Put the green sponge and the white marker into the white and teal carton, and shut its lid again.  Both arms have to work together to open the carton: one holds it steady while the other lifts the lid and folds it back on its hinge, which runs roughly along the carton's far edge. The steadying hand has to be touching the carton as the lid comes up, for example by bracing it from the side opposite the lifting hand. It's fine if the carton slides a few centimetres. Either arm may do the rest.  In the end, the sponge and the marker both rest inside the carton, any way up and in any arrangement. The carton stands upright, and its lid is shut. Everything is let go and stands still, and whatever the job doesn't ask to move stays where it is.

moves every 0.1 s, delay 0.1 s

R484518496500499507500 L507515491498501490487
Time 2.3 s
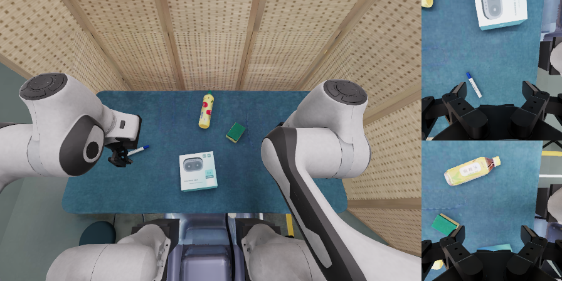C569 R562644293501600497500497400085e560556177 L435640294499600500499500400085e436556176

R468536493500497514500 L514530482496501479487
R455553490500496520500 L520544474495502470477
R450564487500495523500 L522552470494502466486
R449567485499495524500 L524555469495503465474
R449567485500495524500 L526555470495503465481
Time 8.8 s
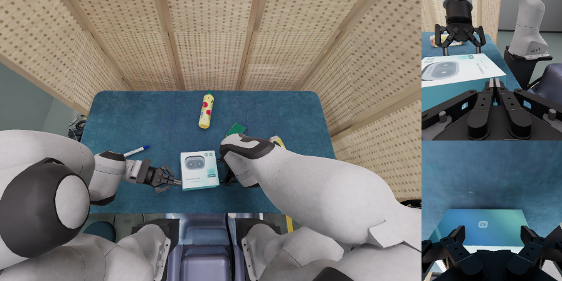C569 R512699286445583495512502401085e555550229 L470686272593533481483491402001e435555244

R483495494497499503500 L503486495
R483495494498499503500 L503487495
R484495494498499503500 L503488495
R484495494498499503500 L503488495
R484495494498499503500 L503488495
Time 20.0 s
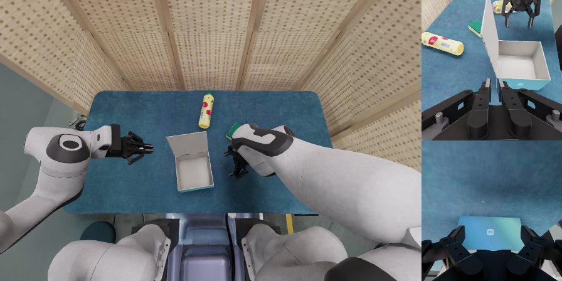C569 R524693295448584489523502403085e560550228 L440663303566574517525500403015e424550198

R528482550509478484500 L460539519488494532509
R518490547509476481500 L457544520487494533516
R515497546509475480500 L454546522486494533509
R513502548509475479500 L452549524486494532516
R514503550510475478500 L451552525486494531509
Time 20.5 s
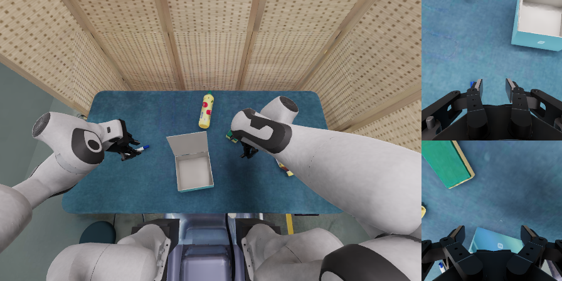C569 R532686313467594489552508415085e559550230 L422674308528595512535502406037e429549206

R515506555512476478500 L456556525488495524510
R516508558513476478500 L461561524490497517500
R516519557511481482500 L467563522492498510500
R516529555509485485500 L470564520494500505500
R516540548506491490500 L481550515495501502500
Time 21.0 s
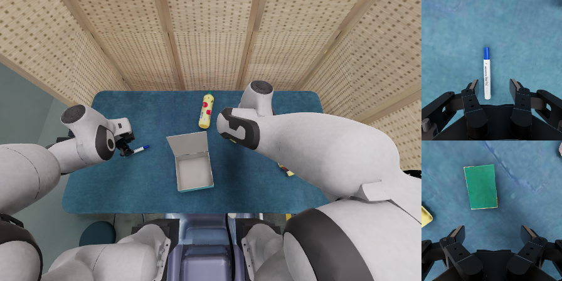C569 R534688330493600496576503436085e551554241 L406690314501600504541503409048e430550227

R516546543504494493500 L490535512496502501500
R515535532503497496500 L499522510497502500500
R513520523502499498500 L504514509498503499500
R510506516 L505510507498502499500
R508496512 L505510505498502499500
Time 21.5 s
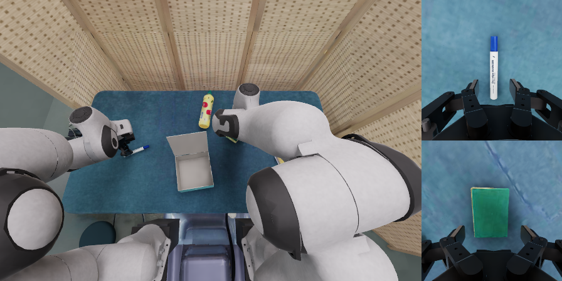C569 R536702340501600497581498441085e544562254 L401698316499600501542502409048e429553239

R507493510503500501500 L505511504498502498500
R508493508 L505511503498502498500
R509494506 L505511503498502498500
R509494506 L505511503498503499500
R509494505 L505511503498503499500
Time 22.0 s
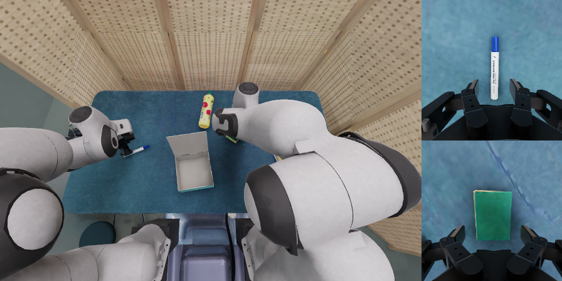C569 R536702341501600498581498441085e543563255 L401698316499600502542502409048e429553239

R509494505 L505511503498503499500
R508494505 L505511503498503499500
R508494505 L505511503498503499500
R508494505 L504511503498502499500
R509494505 L502509503
R509494505 L500506503
R508494505 L499503502
R506495504 L499501502
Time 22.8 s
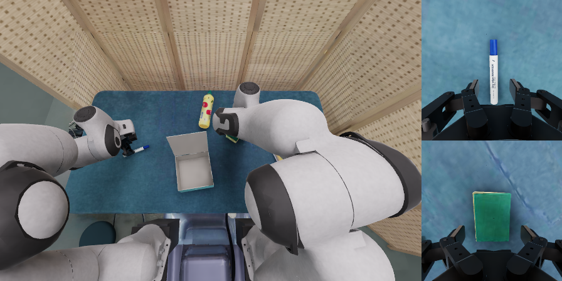C569 R537702342501600498581498441085e543563255 L403700317499600500540500409048e429554241

R505495504
R504495503
R505495503
R505495503
R505495504
R505495504
R505495504
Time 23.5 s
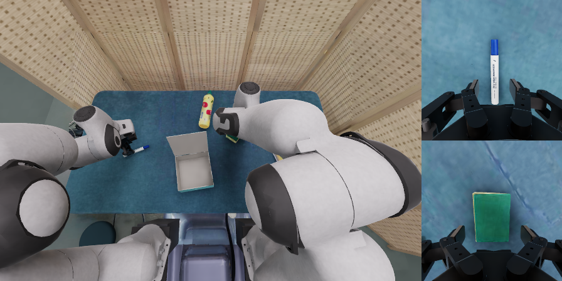C569 R537702342501600498581498441085e544563255 L402700317500600500540500409048e429554242

R505495503
R505507505 L502514499
R504520506 L503528498
R503527505 L502534498
R504530504 L501535498
